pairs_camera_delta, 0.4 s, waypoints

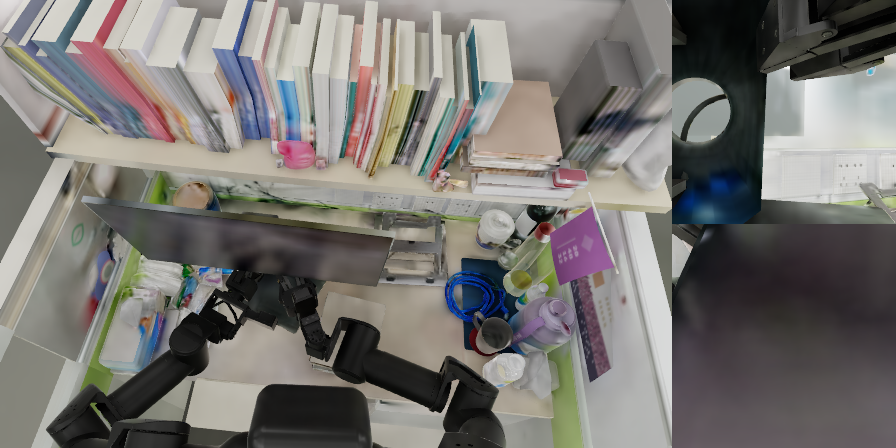R -123 106 1112, -39 -77 51, 92 -33 21, 21. L -192 78 1168, 46 -80 38, 2 44 90, 89. Camera 1264, 2 -49 -87

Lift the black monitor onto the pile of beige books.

R: position x=-2 y=-2 z=-5 rotation rx=+0.6 ry=-0.4 rz=-0.1 grip=+1 | L: position x=+0 y=-4 z=-5 rotation rx=+0.7 ry=-0.1 rz=+0.0 grip=+5
